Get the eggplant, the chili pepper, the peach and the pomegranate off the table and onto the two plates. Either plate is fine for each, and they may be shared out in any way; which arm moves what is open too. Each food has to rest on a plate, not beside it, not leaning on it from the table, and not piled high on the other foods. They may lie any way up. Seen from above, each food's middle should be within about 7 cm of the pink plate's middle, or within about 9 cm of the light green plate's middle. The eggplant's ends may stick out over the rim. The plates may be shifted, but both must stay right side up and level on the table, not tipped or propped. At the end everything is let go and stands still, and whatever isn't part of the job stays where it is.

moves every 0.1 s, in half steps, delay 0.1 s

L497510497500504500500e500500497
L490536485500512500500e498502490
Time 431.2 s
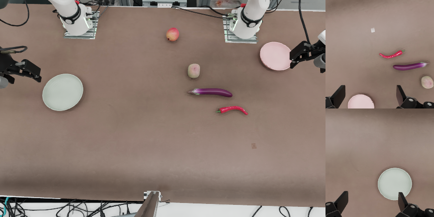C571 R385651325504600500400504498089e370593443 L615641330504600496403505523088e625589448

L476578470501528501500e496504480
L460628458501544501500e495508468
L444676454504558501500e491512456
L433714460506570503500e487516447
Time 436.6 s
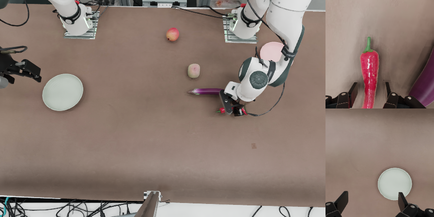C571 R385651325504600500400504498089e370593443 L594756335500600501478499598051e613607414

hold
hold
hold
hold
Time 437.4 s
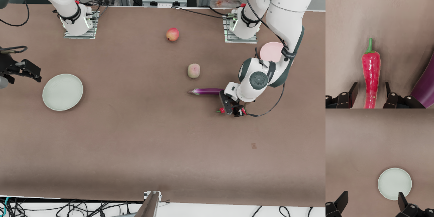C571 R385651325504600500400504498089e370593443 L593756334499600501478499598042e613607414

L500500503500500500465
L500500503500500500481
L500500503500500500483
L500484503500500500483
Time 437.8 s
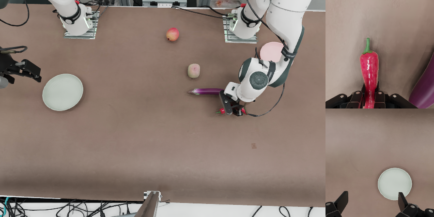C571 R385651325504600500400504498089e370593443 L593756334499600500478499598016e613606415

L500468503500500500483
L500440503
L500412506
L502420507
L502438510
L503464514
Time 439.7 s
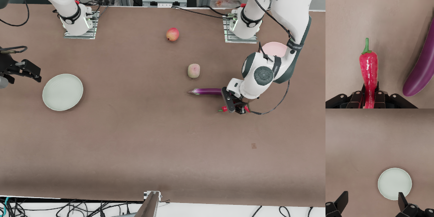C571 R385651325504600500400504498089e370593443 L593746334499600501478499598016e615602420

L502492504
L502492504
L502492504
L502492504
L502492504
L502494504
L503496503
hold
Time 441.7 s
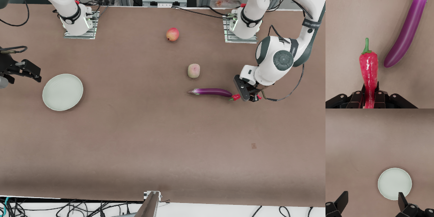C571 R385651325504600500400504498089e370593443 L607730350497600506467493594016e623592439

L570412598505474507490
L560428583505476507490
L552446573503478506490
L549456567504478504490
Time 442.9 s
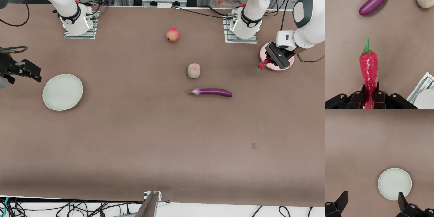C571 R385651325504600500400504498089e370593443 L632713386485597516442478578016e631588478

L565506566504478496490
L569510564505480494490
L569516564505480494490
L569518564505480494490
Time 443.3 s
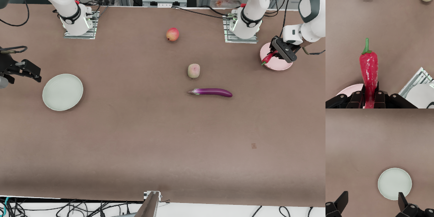C571 R385651325504600500400504498089e370593443 L640716396482596519435474572016e631589485

L567522563504482493490
L567524563504484493490
L566528561504484493490
L566532558504486493490
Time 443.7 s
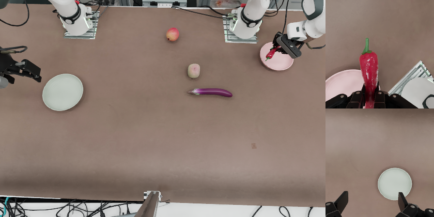C571 R385651325504600500400504498089e370593443 L648721407480596521429471564016e630590488

L564538554503488494490
L566544550503488494490
L561552546500492494490
L563560544501494493490
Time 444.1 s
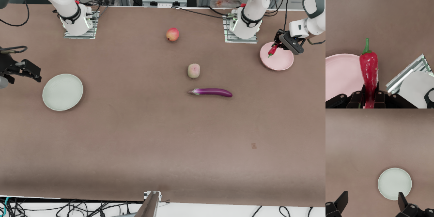C571 R385651325504600500400504498089e370593443 L653726415478595522426469559016e629590488

L558570540501496493490
L555576535503500494490
L548560522504502493490
L544558517505502494490
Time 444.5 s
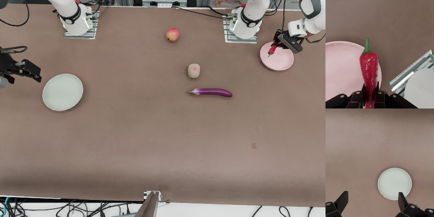C571 R385651325504600500400504498089e370593443 L658735422477595520424470557016e630589484

L541552511504502493490
L540552510504502493490
L537548510504502493490
L534536507503502494490
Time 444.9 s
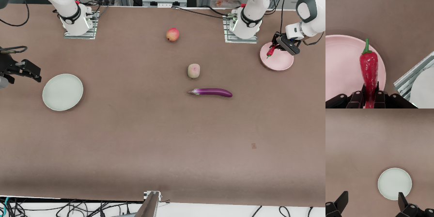C571 R385651325504600500400504498089e370593443 L660742423477595521423469557016e633588476

L530530503503504494490
L528526499503504494490
L527526498501502493490
L525526496500502494490
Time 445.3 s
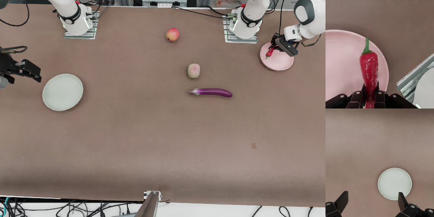C571 R385651325504600500400504498089e370593443 L660745425478595522424469557016e635588470

L525528496
L523528496
L521522495
L517518494
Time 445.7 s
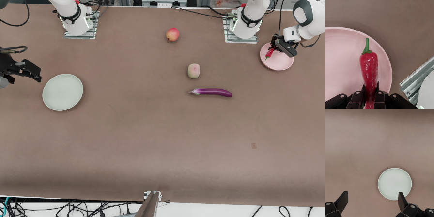C571 R385651325504600500400504498089e370593443 L662748425479595521424470557016e636588467

L515512492
L515510490
L515508490
L515508490
L515508490
L515508490
L515508490
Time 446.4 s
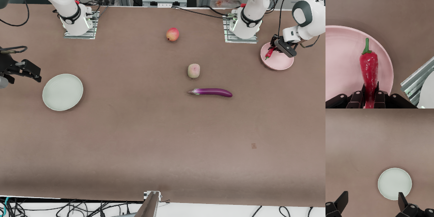C571 R385651325504600500400504498089e370593443 L662748425479595522424470557016e637588466

L515508492
L514506494
L513504495
L511502497
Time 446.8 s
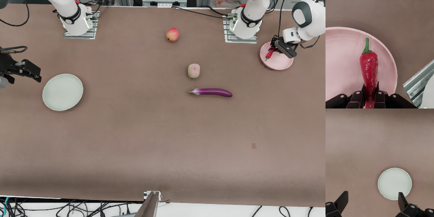C571 R385651325504600500400504498089e370593443 L662749424480596521424471558016e638588464

L508500497
L507500498
L507500498
L507500498
L507500498
L507500498
L507500498
L507500498
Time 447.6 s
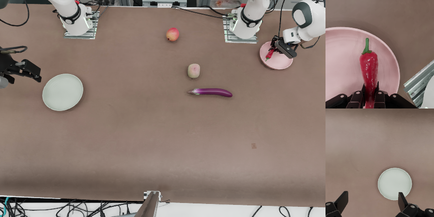C571 R385651325504600500400504498089e370593443 L663749424480596521424471558016e638588463

L504500498
hold
hold
hold
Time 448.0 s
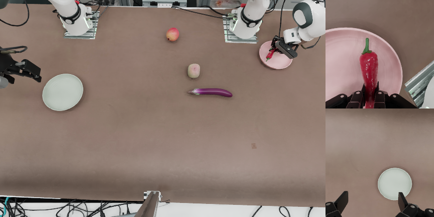C571 R385651325504600500400504498089e370593443 L663749424480596522424471558016e638588463

hold
hold
L500498500501500499526
L500498500501500499526
L500496500501500499526
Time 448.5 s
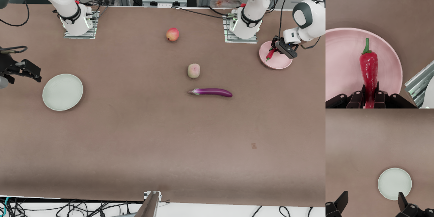C571 R385651325504600500400504498089e370593443 L663749424480596522424471558025e638588463

L500496500501500499517
L500480500
L500466500
L497436497
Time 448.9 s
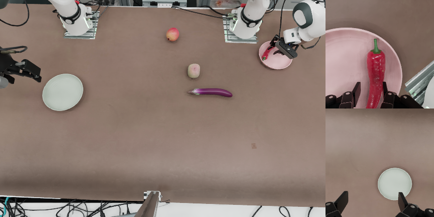C571 R385651325504600500400504498089e370593443 L664749424480595523424470558042e638588465

L493406490
L478372471496504499522
L463350455491510497522
L454366447487514496521
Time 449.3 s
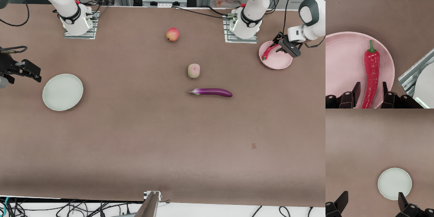C571 R385651325504600500400504498089e370593443 L662737421479594526426468559055e634588475

L444392443487514496508
L433426443487514499500
L426450442490516502500
L423466442493518502500
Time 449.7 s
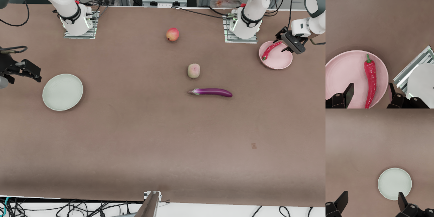C571 R385651325504600500400504498089e370593443 L657725413483596521432473568064e630591489

L423474442494518500500
L421478441494518500500
L421484438493520502500
L421490438492520500500
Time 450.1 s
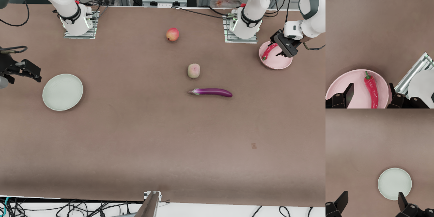C571 R385651325504600500400504498089e370593443 L646722405485597520440475576064e632591489

L421496438493522499500
L421500441493522499500
L421502441494522500500
L421504444494522500500
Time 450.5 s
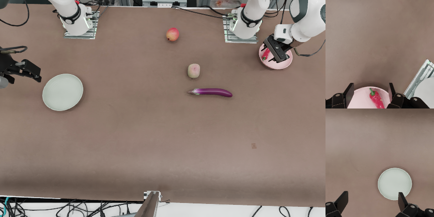C571 R385651325504600500400504498089e370593443 L633721395488598516452480585064e634589484

L421504444494524500500
L420506445493524499500
L417506445492526500500
L415508448492526500500
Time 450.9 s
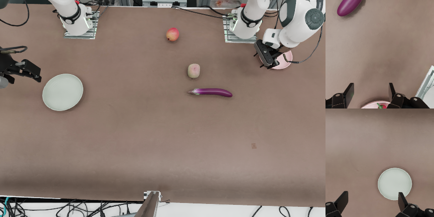C571 R385651325504600500400504498089e370593443 L624722388491599514462484591064e634588477

L416508449493526502500
L416508452494526500500
L416508452494526500500
L413508452493524499500
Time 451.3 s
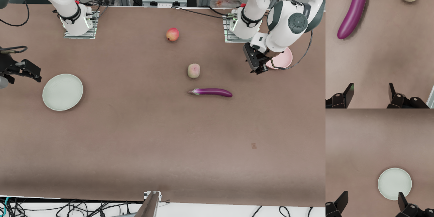C571 R385651325504600500400504498089e370593443 L612724381494599510474489596064e631587469

L412510451492524500500
L410510452492522500500
L411510455494522500500
L411510455496520499500
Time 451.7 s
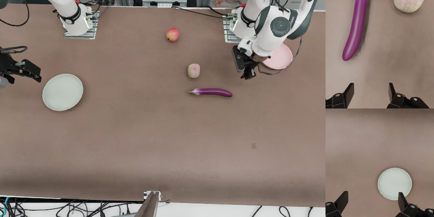C571 R385651325504600500400504498089e370593443 L600725374497600506487494599064e627587461

L411510455496520499500
L412512454494518497500
L413514455494516497500
L441510467494510497500
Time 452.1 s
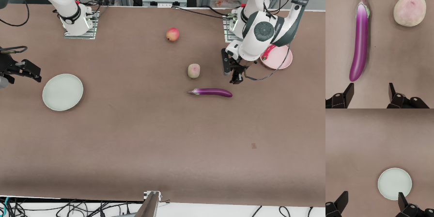C571 R385651325504600500400504498089e370593443 L585727368497600503499497600064e622588452

L449510469496508496500
L458510472496504496500
L458508472496504496500
L468504479
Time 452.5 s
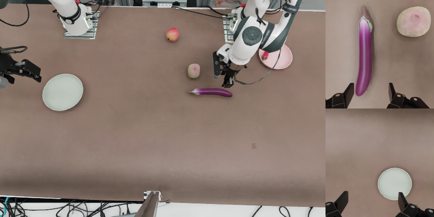C571 R385651325504600500400504498089e370593443 L577730364498600502504498600064e618590446

L471506481
L477508484
L481508485
L483508487
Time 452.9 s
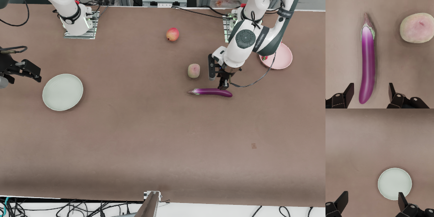C571 R385651325504600500400504498089e370593443 L573731363498600502505498600064e616591443

L483506487
L483506487
L483504487
L485504489
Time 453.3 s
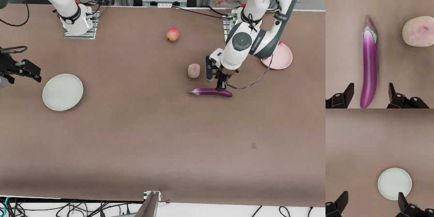C571 R385651325504600500400504498089e370593443 L570733361498600502505498600064e614592440

L490500490
L495496493
L498494493
L500492494
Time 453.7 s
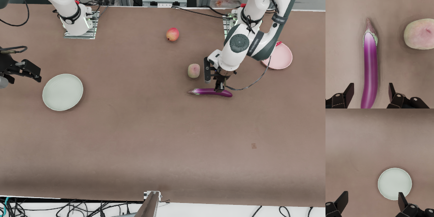C571 R385651325504600500400504498089e370593443 L569734361498600502505498600064e614593439

L500492494
L500492494
L500492494
L500492494
L500494497
L501494499
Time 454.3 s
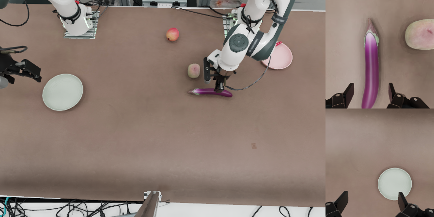C571 R385651325504600500400504498089e370593443 L569734360499600501504499600064e614593439

L504496498
L506496500
L506496500
L506496500
L506496500
L506496500
L506496500
L506496500
L504496501
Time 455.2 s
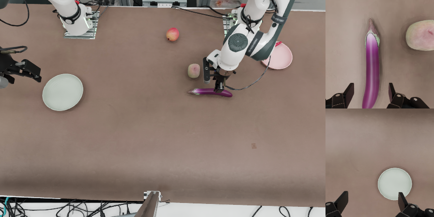C571 R385651325504600500400504498089e370593443 L569734360499600501504499600064e613593439

L504498501
L501498501
hold
L500498503
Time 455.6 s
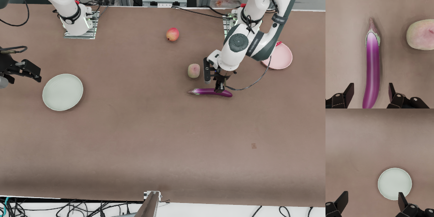C571 R385651325504600500400504498089e370593443 L569734360499600501504499600064e613593438

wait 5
L503524497
L504552493
L504576493
L504592493500498500500
L503590494
L504580496
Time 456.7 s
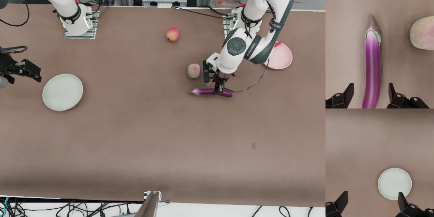C571 R385651325504600500400504498089e370593443 L570741360500600501504499600064e612595435

L503564494
L504550493
L503542491
L503536491
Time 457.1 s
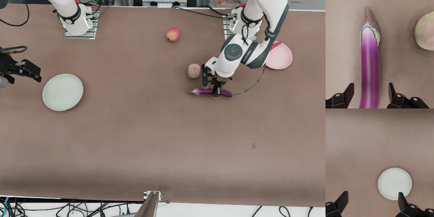C571 R385651325504600500400504498089e370593443 L570749360500600501503499600064e609598429

L503536491
L501536493
L501532493
L501530493
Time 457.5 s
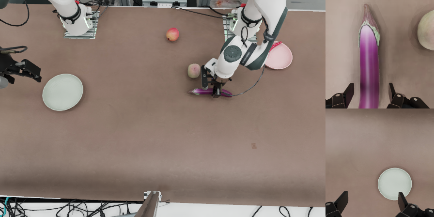C571 R385651325504600500400504498089e370593443 L570751361500600501503499600064e609599427

L501528493
L501524490
L501522490
L501518490
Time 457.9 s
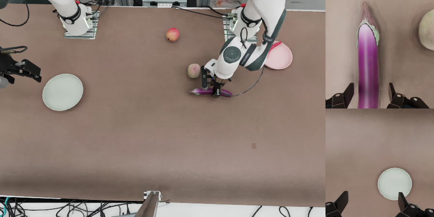C571 R385651325504600500400504498089e370593443 L570753361499600501503499600064e608600426

L501518490
L501518490
L501518490
L501518490
L500518492
L500516492
L497512494
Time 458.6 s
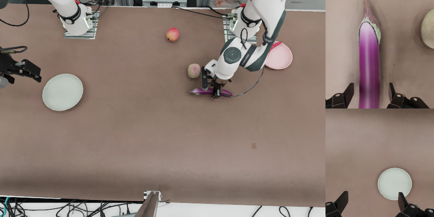C571 R385651325504600500400504498089e370593443 L571754360499600501503499600064e608600426

L496506496
L496504499
L496502499
L497502500
L497502500
L497502500
L497502500
L497502500
L497502500
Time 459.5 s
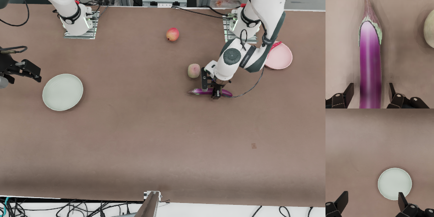C571 R385651325504600500400504498089e370593443 L570755360500600501503499600064e607601425

hold
hold
hold
hold
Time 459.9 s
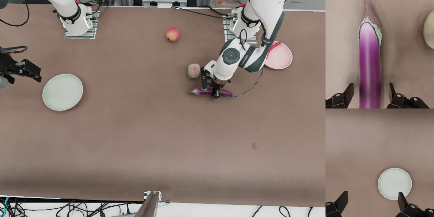C571 R385651325504600500400504498089e370593443 L570755360500600501503499600064e607601425

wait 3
L499500499500498500460
L500502500500498500460
L500500500500500500460
L500500500500500500460
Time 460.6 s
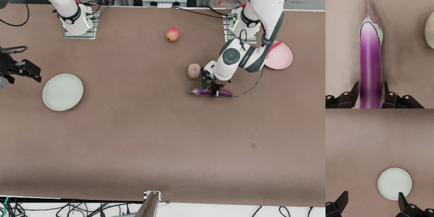C571 R385651325504600500400504498089e370593443 L570755360500600501502499600035e607601425

L500500500500500500465
L500500500500500500465
L500484500500500500465
L500470500
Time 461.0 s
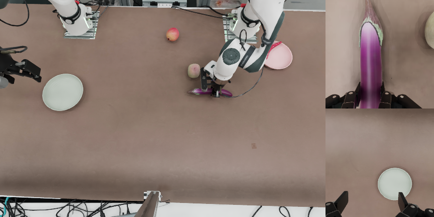C571 R385651325504600500400504498089e370593443 L570755359500600501502499600034e607601425

L501440501
L502414504
L505418510
L505434513
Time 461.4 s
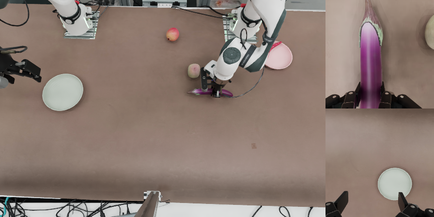C571 R385651325504600500400504498089e370593443 L570751358500600500502500600034e608600427

L503458517
L504480523
L504490525
L504490525
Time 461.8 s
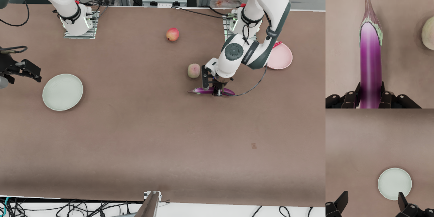C571 R385651325504600500400504498089e370593443 L570745357500600499502501600034e610597430

L502490524
L504488523
L504488523
L504488523
L504488523
L504488523
L502488521
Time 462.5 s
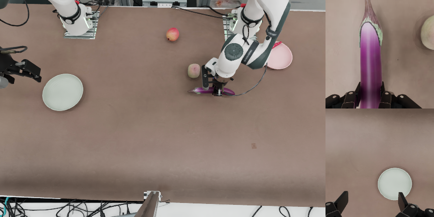C571 R385651325504600500400504498089e370593443 L570745357501600499502501600034e610597430

L502488515
L502490510
L503492506
L503494503
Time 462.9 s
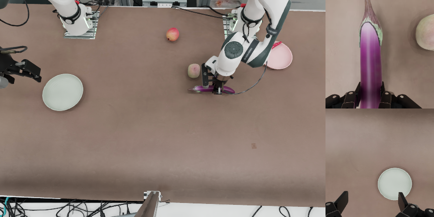C571 R385651325504600500400504498089e370593443 L570744359501600500502500600034e610596432

L503496503
L503496503
L503496503
L501496501
L501496501
L501496501
L501496501
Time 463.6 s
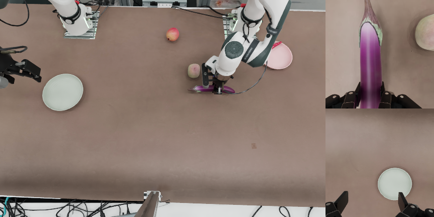C571 R385651325504600500400504498089e370593443 L570744359500600500502500600034e610596432

L501496501
L501496501
hold
hold
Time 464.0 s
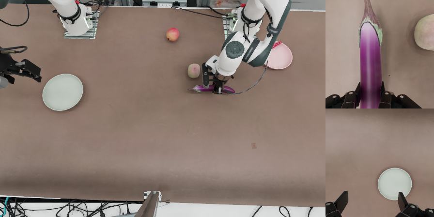C571 R385651325504600500400504498089e370593443 L570744359500600500502500600034e611596432

hold
hold
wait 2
L519484504
L537466507501496501490
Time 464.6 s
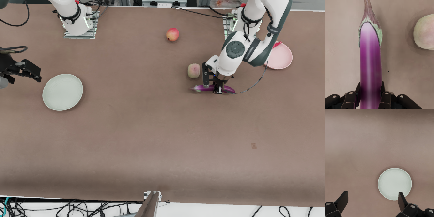C571 R385651325504600500400504498089e370593443 L570744360500600501503499600034e612595434

L567440513501490501490
L591418516501486501490
L610408523500482500490
L620406529499480501490
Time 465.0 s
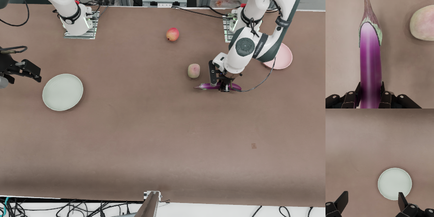C571 R385651325504600500400504498089e370593443 L581735361499600503497497600034e617592441

L612422533500480503490
L600440533500480503490
L590458532500480503490
L585470529500482503490
